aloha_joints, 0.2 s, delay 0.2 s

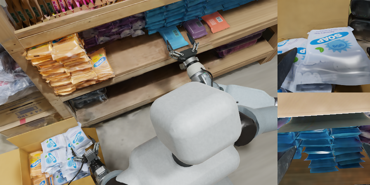R joints -97 22 35 142 -132 -9 -52, 464 -310 631, 99 -10 13, 10 99 0, 101. L joints 106 -70 -23 -107 -8 -22 -23, 359 297 277, 98 16 -11, 15 -99 -8, 101. Camera -57 180 1458, 39 -22 -90, -49 -87 0
[1.852, -1.229, -0.407, -1.859, -0.141, -0.385, -0.404, 1.00, -1.689, 0.390, 0.603, 2.482, -2.300, -0.153, -0.912, 0.99]

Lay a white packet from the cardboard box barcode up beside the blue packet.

[1.844, -1.226, -0.407, -1.853, -0.141, -0.372, -0.400, 0.31, -1.689, 0.390, 0.603, 2.482, -2.300, -0.153, -0.912, 1.00]
